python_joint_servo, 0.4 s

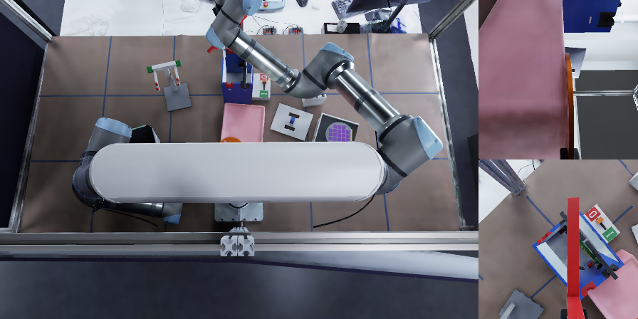R joints 58 3 61 -126 126 84, 648 33 535, -1 0 -100, -68 -73 1, 14. L joints 11 -103 -106 -26 46 104, 179 60 106, 58 -81 0, 0 0 100, 5. Camera -141 -15 1607, 21 1 -98, -1 -100 -1
right.servo_j([1.014, 0.047, 1.063, -2.207, 2.193, 1.462])
right.gripper.move(0.014)
left.servo_j([0.190, -1.795, -1.848, -0.450, 0.803, 1.815])
left.gripper.move(0.005)

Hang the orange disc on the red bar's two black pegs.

right.gripper.move(0.000)
left.servo_j([0.202, -1.770, -1.946, -0.391, 0.792, 1.830])
left.gripper.move(0.000)
